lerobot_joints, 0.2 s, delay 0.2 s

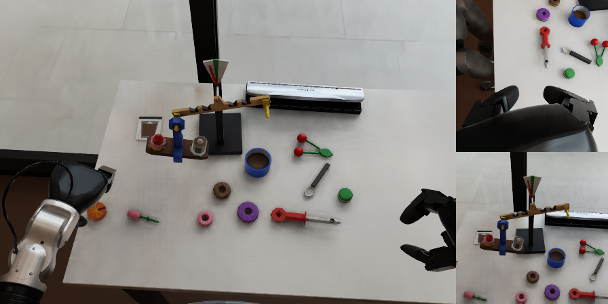R joints 42 -63 -31 -32 11 22 8, 197 -272 127, 16 55 -82, 98 -15 9, 33, tips -14 58 126, -14 98 124, -48 37 56. L joints -1 48 -4 -6 61 -6 -13, 282 250 35, 1 0 -100, 90 -43 0, 54, tips 27 54 123, 29 118 129, 51 42 48. Camera 0 -6 709, 50 1 -86, 1 -100 -1
{"right_j1.pos": 41.5, "right_j2.pos": -63.1, "right_j3.pos": -31.0, "right_j4.pos": -32.2, "right_j5.pos": 10.6, "right_j6.pos": 21.8, "right_j7.pos": 8.4, "right_grip.pos": 35, "right_thumb_x.pos": -13.6, "right_thumb_y.pos": 57.5, "right_thumb_z.pos": 125.9, "right_index_x.pos": -14.4, "right_index_y.pos": 98.4, "right_index_z.pos": 123.5, "right_middle_x.pos": -48.0, "right_middle_y.pos": 36.6, "right_middle_z.pos": 56.1, "left_j1.pos": -0.6, "left_j2.pos": 48.1, "left_j3.pos": -4.0, "left_j4.pos": -6.3, "left_j5.pos": 60.5, "left_j6.pos": -5.9, "left_j7.pos": -13.0, "left_grip.pos": 56, "left_thumb_x.pos": 26.7, "left_thumb_y.pos": 54.0, "left_thumb_z.pos": 122.9, "left_index_x.pos": 29.2, "left_index_y.pos": 117.9, "left_index_z.pos": 129.2, "left_middle_x.pos": 50.9, "left_middle_y.pos": 42.4, "left_middle_z.pos": 47.6}

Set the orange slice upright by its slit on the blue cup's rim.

{"right_j1.pos": 41.5, "right_j2.pos": -63.1, "right_j3.pos": -31.0, "right_j4.pos": -32.2, "right_j5.pos": 10.6, "right_j6.pos": 21.8, "right_j7.pos": 8.4, "right_grip.pos": 31, "right_thumb_x.pos": -13.6, "right_thumb_y.pos": 57.2, "right_thumb_z.pos": 126.0, "right_index_x.pos": -14.3, "right_index_y.pos": 98.2, "right_index_z.pos": 123.5, "right_middle_x.pos": -48.0, "right_middle_y.pos": 36.6, "right_middle_z.pos": 56.1, "left_j1.pos": -0.9, "left_j2.pos": 47.2, "left_j3.pos": -5.6, "left_j4.pos": -1.8, "left_j5.pos": 61.8, "left_j6.pos": -7.0, "left_j7.pos": -8.6, "left_grip.pos": 52, "left_thumb_x.pos": 26.9, "left_thumb_y.pos": 53.2, "left_thumb_z.pos": 122.9, "left_index_x.pos": 29.4, "left_index_y.pos": 118.7, "left_index_z.pos": 129.2, "left_middle_x.pos": 50.8, "left_middle_y.pos": 42.4, "left_middle_z.pos": 47.5}
